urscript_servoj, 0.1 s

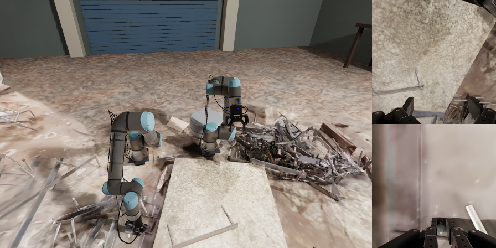R joints 78 -51 99 -137 -90 -171, 644 -306 14, -1 0 -100, -36 -93 0, 19. L joints 71 -127 113 -104 -81 -15, 377 360 486, 48 0 -88, 2 100 1, 88. Camera 1375 -144 1206, -84 15 -53, 17 98 0
servoj([1.3656, -0.8974, 1.7217, -2.3923, -1.5675, -2.9823]) # right
rq_move(199) # right
servoj([1.2459, -2.2102, 1.9658, -1.8101, -1.4158, -0.2682]) # left
rq_move(0) # left

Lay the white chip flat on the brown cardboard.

servoj([1.3508, -1.0150, 1.7488, -2.3034, -1.5675, -2.9624]) # right
rq_move(255) # right
